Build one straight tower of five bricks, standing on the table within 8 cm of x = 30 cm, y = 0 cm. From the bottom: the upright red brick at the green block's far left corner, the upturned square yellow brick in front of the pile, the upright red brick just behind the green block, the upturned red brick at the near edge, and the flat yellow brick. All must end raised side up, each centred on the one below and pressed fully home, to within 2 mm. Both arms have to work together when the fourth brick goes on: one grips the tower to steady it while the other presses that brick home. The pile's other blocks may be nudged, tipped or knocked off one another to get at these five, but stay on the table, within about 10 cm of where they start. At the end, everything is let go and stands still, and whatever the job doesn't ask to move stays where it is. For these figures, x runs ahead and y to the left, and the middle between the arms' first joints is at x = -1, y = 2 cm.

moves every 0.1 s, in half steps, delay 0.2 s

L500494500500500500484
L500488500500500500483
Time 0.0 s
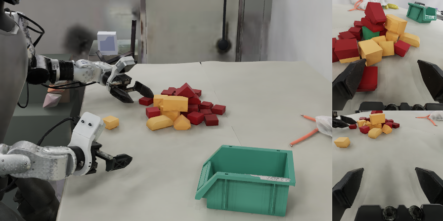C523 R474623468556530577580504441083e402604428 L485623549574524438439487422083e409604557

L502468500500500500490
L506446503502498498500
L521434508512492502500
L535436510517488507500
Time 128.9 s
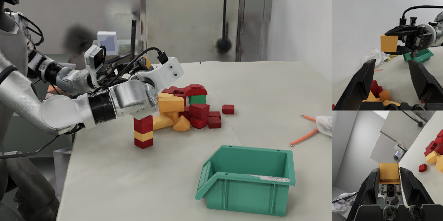C523 R487586511496488599548587512031e452591446 L480594515579475444452533419052e407597563

R501506472494502497490 L497546516515520578500
R502510466491504492490 L498552514514518582500
R501516472478510484490 L498544514510516571500
R501518480470516477490 L496540511510512561500
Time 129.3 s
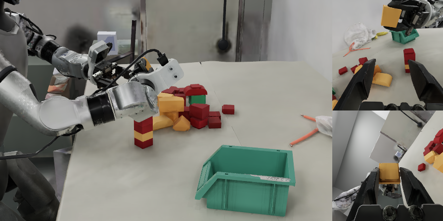C523 R487587508498489599549586511031e451591444 L478603519574515434433517428052e406585570

R503522482455526464490 L498526510505508539500
R503522480449532457490 L498520510506502525500
R504526476438538447490 L500510510502500513500
R505528472433542442490 L503502509
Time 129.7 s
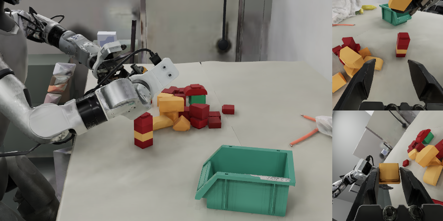C523 R488592504510513599563576483031e447593439 L477608519562536430426500433052e409578573

R507528471431542441490 L505498507
R507528469433542442490 L507496507
R509528471439536451490 L507496507
R506532475447532456490 L507496507
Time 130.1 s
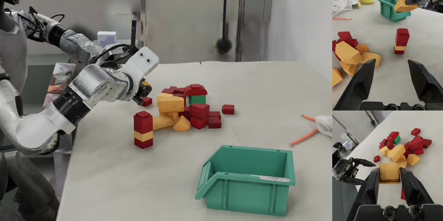C523 R488598500541541581574537444031e443596436 L477608519561537430425498433052e410578573

R507534481461524469490 L507496507
R507536483471520477490 L507496507
R508532487482512487490 L507496507
R506528491491508492490 L507496507
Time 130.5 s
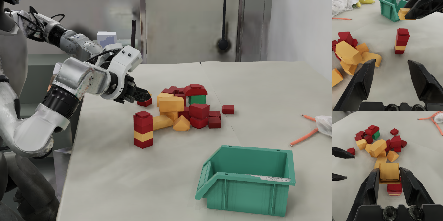C523 R488604497561550562569505428031e441598437 L477608519561537430425498433052e410578573

R507522493496506497490 L507496507
R508520491 L505496507
R507512493 L505496507
R508512491 L505496505
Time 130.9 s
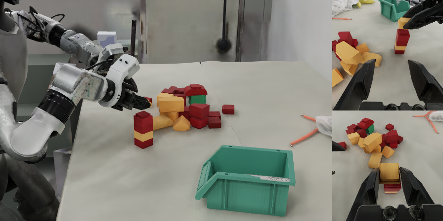C523 R488607497563549560568503427031e439600436 L477608520561537430425498433052e410578573

R508508491 L505496505
R506508491 L505496505
R506506491 L505496505
R506506491 L503496505
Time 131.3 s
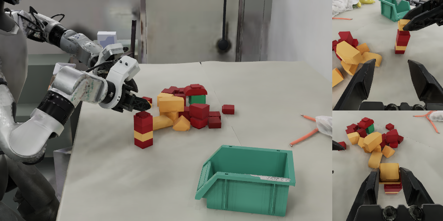C523 R488608497563549560568503427031e438600436 L477608520561538430426498433052e410578573

R508506491 L503496505
R508506491 L504496503
R508504491
R506504491
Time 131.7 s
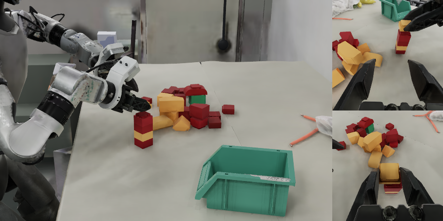C523 R488608497563549560568503427031e438600436 L478608520561538431426498433052e410578573

R506504491
R506504491
R506504491
R506504491
R506504491
R506504491
R505504493
R505502493
R505502493
R505502493
R505502495
R505502493
R505502493
R505502493
R505502493
R505502493
R505502493
R505502493
R505502493
R505502493
R505502493
R505502495
R505502495
R503502496
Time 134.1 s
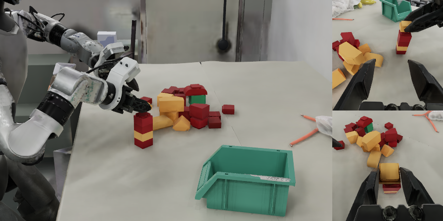C523 R489608497563550559567502426031e438600436 L478608520562538431426498433052e410577573

hold
hold
hold
hold
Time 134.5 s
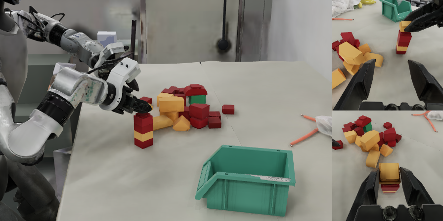C523 R489609496564550558567502425031e438600436 L478608520562538431426498433052e410577573

R500502498
R499504496498502500490
R499508496
R498508498
R498510502
R495510503
R495510503498498502490
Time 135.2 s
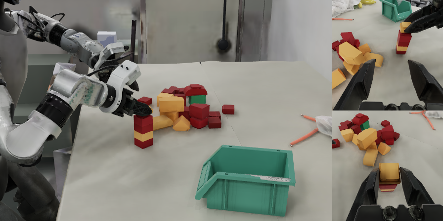C523 R489610495565551557566501425031e437600435 L478608520562538431426498433052e410577573

R496508501
R496508501
R496508501
R496510501
